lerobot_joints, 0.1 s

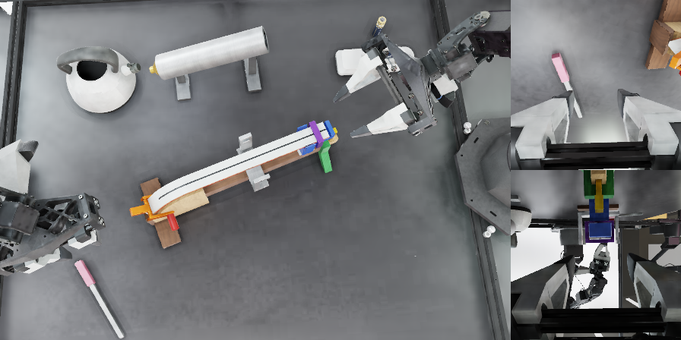R joints -49 -11 59 -98 -53 -129, 88 -166 135, -30 82 -49, -94 -34 0, 55. L joints -16 -26 57 -7 45 -122, -80 252 96, -15 -22 -96, 36 -92 15, 44. Camera -164 -5 782, 26 -2 -97, -7 -100 0
{"right_j1.pos": -49.0, "right_j2.pos": -10.8, "right_j3.pos": 58.6, "right_j4.pos": -97.7, "right_j5.pos": -53.0, "right_j6.pos": -128.5, "right_grip.pos": 87, "left_j1.pos": -16.4, "left_j2.pos": -26.1, "left_j3.pos": 57.2, "left_j4.pos": -7.2, "left_j5.pos": 44.7, "left_j6.pos": -122.0, "left_grip.pos": 70}

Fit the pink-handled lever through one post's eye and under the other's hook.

{"right_j1.pos": -49.1, "right_j2.pos": -11.1, "right_j3.pos": 58.8, "right_j4.pos": -97.5, "right_j5.pos": -52.8, "right_j6.pos": -128.5, "right_grip.pos": 88, "left_j1.pos": -18.7, "left_j2.pos": -27.1, "left_j3.pos": 61.5, "left_j4.pos": -10.7, "left_j5.pos": 45.3, "left_j6.pos": -129.9, "left_grip.pos": 71}
